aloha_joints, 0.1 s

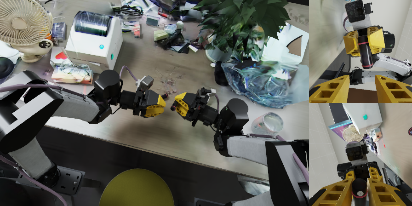R joints 15 101 30 63 -57 99, 317 -66 143, 29 95 -7, -28 2 -96, 17. L joints -28 106 37 62 60 -90, 278 -14 147, 3 -100 -7, 10 -6 99, 33. Camera 24 -7 698, 43 3 -90, 20 -98 7
[-0.494, 1.845, 0.653, 1.074, 1.049, -1.567, 0.35, 0.263, 1.768, 0.518, 1.106, -1.000, 1.720, 0.18]

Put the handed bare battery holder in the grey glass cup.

[-0.472, 1.735, 0.706, 0.739, 1.073, -1.428, 0.36, 0.143, 1.516, 0.519, 0.633, -1.089, 1.410, 0.04]
